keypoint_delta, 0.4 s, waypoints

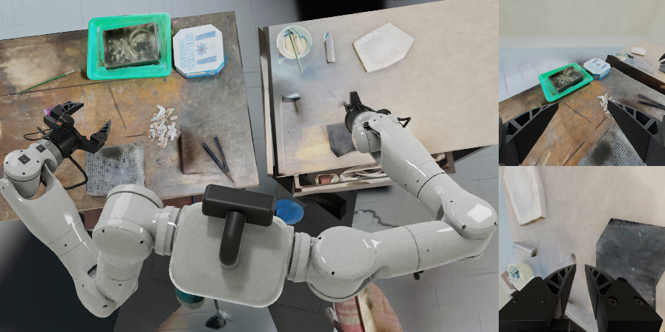R 268 1656 409, -11 90 42, 22 44 -87, 16. L -388 1509 369, 45 58 68, 84 -2 -53, 90. Camera 1691, 0 99 16, 100 0 0

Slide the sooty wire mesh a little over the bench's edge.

R502504503502502496499499504
